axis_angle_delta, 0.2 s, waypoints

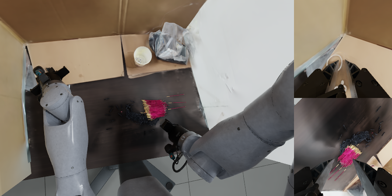R 216 -141 75, 38 16 -91, 61 70 38, 49. L 473 311 27, 61 43 -67, 58 -82 0, 17. Camera 271 68 713, 9 -22 -97, -10 -97 21

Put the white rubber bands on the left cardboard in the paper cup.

right position: 0.0 0.0 0.0; rotation: 0.10 -0.72 0.69 0.1; gripper: 5.0
left position: 0.1 0.0 -0.2; rotation: 0.08 0.71 -0.70 0.7; gripper: 0.0
